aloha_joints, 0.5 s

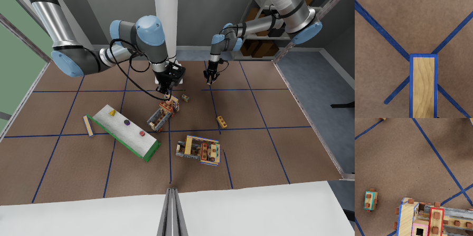R joints 41 -31 99 -116 124 2, 466 -5 325, -6 14 -99, 85 -52 -12, 31. L joints 4 -74 -134 -104 -64 131, 207 350 106, 38 4 -93, 65 70 29, 31. Camera 857 1 809, -41 7 -91, 6 100 5
[0.067, -1.294, -2.341, -1.809, -1.123, 2.289, 0.35, 0.722, -0.539, 1.731, -2.021, 2.166, 0.037, 0.35]

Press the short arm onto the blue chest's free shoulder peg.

[0.086, -1.325, -2.359, -1.748, -1.021, 2.357, 0.00, 0.730, -0.384, 1.572, -2.139, 2.201, -0.046, 0.35]
